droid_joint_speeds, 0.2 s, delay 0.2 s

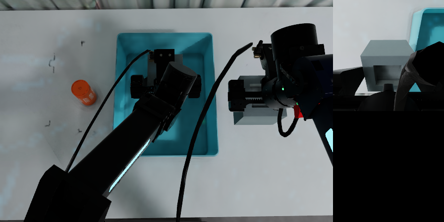R joints 7 121 106 -63 1 6, 453 -194 193, 20 1 -98, -3 100 0, 90. L joints -29 145 104 -13 -19 -25, 548 10 58, 64 1 -76, -3 100 -1, 96. Camera 268 2 763, 26 1 -96, 2 -100 0

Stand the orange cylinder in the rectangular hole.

[0.08, 0.01, 0.08, -0.07, 0.02, 0.09, 0.24, 0.12, -0.38, 0.10, -0.57, 0.11, 0.09, 0.00]
